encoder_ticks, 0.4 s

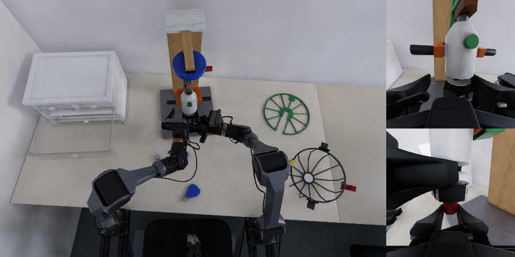R joints 8 124 -67 -71 -68 50, 398 9 151, 22 96 -14, 94 -25 -24, 28. L joints -55 106 -58 -65 -53 35, 410 36 222, 98 -7 -17, -5 -99 12, 89. Camera -6 -3 1088, 37 0 -93, 6 -100 2
2142,3454,1284,1243,1277,2611,28,1422,3258,1394,1311,1440,2442,89

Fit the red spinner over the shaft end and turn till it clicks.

2141,3453,1285,1244,1277,2611,0,1427,3236,1392,1304,1544,2478,92
